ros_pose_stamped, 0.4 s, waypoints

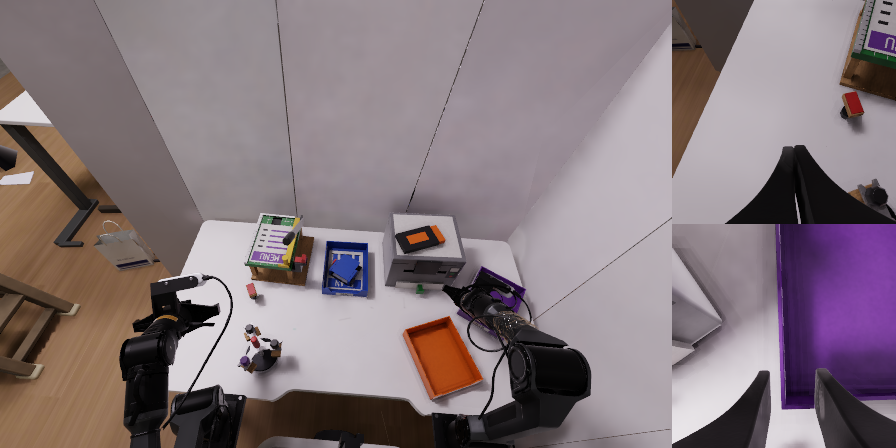R 339 -365 81, 42 -26 -87, -52 -85 0, 24. L 180 361 281, 67 22 -71, 31 -95 -1, 0. Camera -99 12 972, 62 4 -79, 8 -100 2
right_pose: {position: {x: 0.3387, y: -0.3646, z: 0.0810}, orientation: {x: 0.931, y: -0.262, z: 0.246, w: 0.071}}
right_gripper: {position: 0.0241}
left_pose: {position: {x: 0.1801, y: 0.3609, z: 0.2808}, orientation: {x: -0.915, y: -0.142, z: -0.374, w: 0.064}}
left_gripper: {position: 0.0000}

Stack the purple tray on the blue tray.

right_pose: {position: {x: 0.3668, y: -0.3750, z: 0.0357}, orientation: {x: 0.930, y: -0.261, z: 0.251, w: 0.069}}
right_gripper: {position: 0.0240}
left_pose: {position: {x: 0.1802, y: 0.3608, z: 0.2809}, orientation: {x: -0.914, y: -0.142, z: -0.374, w: 0.064}}
